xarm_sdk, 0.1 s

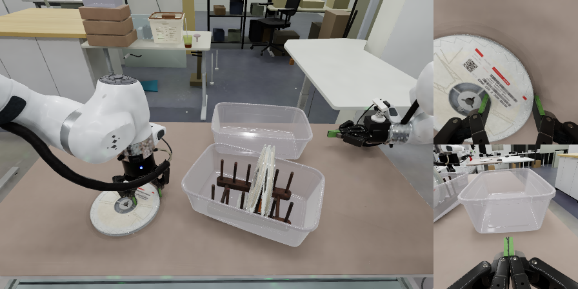R 584 -414 67, 12 98 -14, 99 -12 0, 0. L 352 181 13, 0 0 -100, 41 -91 0, 62. Camera -83 6 544, 78 -3 -62, -2 -100 2
right.set_servo_cartesian([584.2, -413.9, 67.4, -179.2, -81.7, 82.1])
right.set_gripper_position(1)
left.set_servo_cartesian([351.8, 181.2, 13.1, 180.0, -0.1, 24.0])
left.set_gripper_position(603)

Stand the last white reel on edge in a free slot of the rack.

right.set_servo_cartesian([584.2, -413.9, 67.5, -179.9, -81.7, 82.9])
right.set_gripper_position(3)
left.set_servo_cartesian([351.8, 181.2, 13.2, 179.9, -0.1, 24.0])
left.set_gripper_position(218)
